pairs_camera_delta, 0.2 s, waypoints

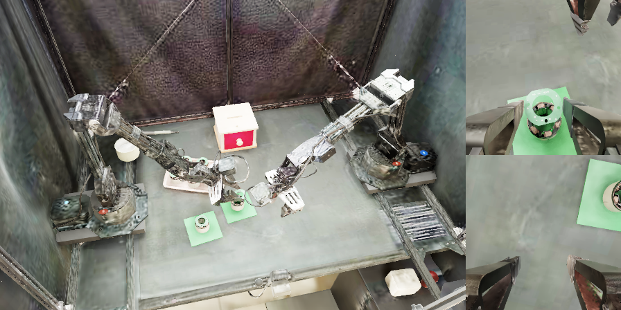R 141 165 1112, -16 71 69, -48 -66 57, 52. L 18 124 1167, 76 38 53, 8 75 -65, 41. Camera 1040, 0 -66 -75

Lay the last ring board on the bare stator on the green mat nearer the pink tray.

R: position x=+0 y=+0 z=+0 rotation rx=+0.0 ry=-0.1 rz=+0.1 grip=+1 | L: position x=-8 y=+11 z=+11 rotation rx=-0.3 ry=-1.5 rz=+1.3 grip=-12
